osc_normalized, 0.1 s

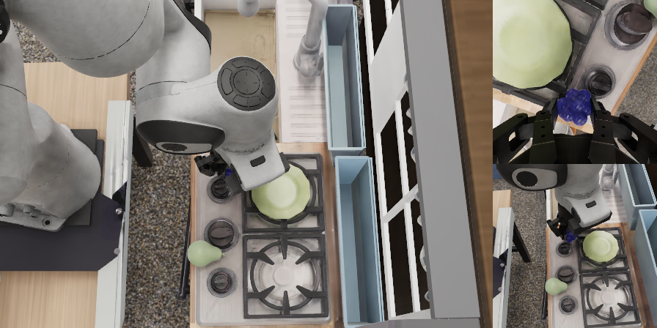R 299 16 36, -6 1 -100, -90 -42 6, 37. Camera 318 -285 1027, 0 29 -96, 100 -1 0

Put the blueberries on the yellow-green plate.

[0.041, -0.023, 0.085, -0.001, 0.007, 0.069, 1.00]
